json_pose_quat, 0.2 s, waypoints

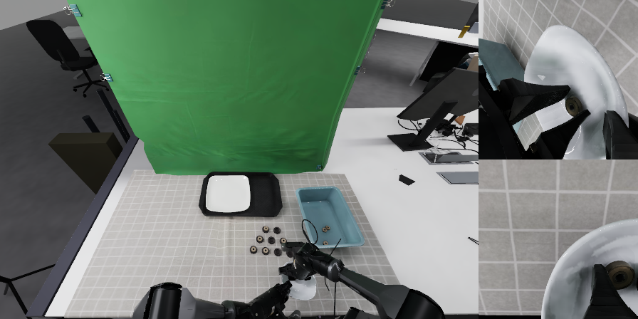R 156 -169 68, -1 -1 -100, 1 -100 1, 29. L 106 -123 81, 40 -63 -67, -38 55 -74, 3. Camera -48 33 923, 69 1 -72, 0 -100 -2
{"right": {"position": [0.156, -0.169, 0.068], "rotation": [0.005, 1.000, 0.007, -0.007], "gripper": 0.029}, "left": {"position": [0.106, -0.123, 0.081], "rotation": [0.108, -0.263, 0.875, -0.393], "gripper": 0.003}}

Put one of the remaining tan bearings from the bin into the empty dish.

{"right": {"position": [0.160, -0.172, 0.093], "rotation": [0.002, 1.000, -0.024, -0.008], "gripper": 0.028}, "left": {"position": [0.106, -0.123, 0.083], "rotation": [0.109, -0.261, 0.873, -0.397], "gripper": 0.000}}
